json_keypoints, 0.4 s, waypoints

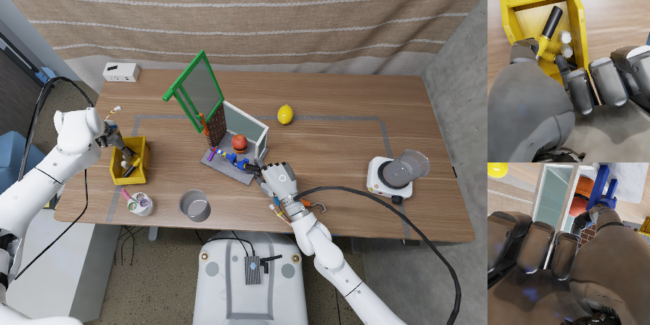R 482 -21 97, 61 41 -68, -76 5 -64, 17, tips -51 -149 234, -50 -174 235, -26 -143 137, -5 -145 133, 14 -152 126. L 527 439 108, -46 -4 -88, 64 67 -37, 32, tips -61 148 217, -60 190 218, -29 154 120, -8 155 117, 11 162 110. Camera 146 2 863, 42 2 -91, 2 -100 -2
{"right": {"points": [409.4, -70.4, 179.1, 496.1, -22.4, 108.9, 468.1, -20.5, 85.3], "thumb": [-51.4, -149.2, 234.1], "index": [-49.7, -174.1, 234.9], "middle": [-25.7, -143.5, 137.5], "ring": [-4.9, -145.4, 133.5], "little": [14.4, -152.0, 125.6]}, "left": {"points": [583.1, 443.4, 214.6, 544.0, 456.4, 99.0, 510.7, 421.7, 117.8], "thumb": [-60.6, 148.3, 217.2], "index": [-59.8, 189.9, 218.3], "middle": [-29.1, 153.8, 120.3], "ring": [-8.1, 155.3, 117.4], "little": [11.5, 161.5, 109.9]}}

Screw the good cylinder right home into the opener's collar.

{"right": {"points": [424.3, -70.7, 189.4, 494.2, -22.3, 103.7, 470.5, -16.2, 92.0], "thumb": [-51.5, -149.0, 234.1], "little": [14.4, -152.1, 125.5]}, "left": {"points": [583.3, 443.2, 214.7, 545.1, 457.0, 98.6, 510.2, 420.6, 118.4], "thumb": [-60.5, 148.9, 217.1], "index": [-59.6, 189.4, 218.2], "middle": [-29.0, 153.7, 120.4]}}
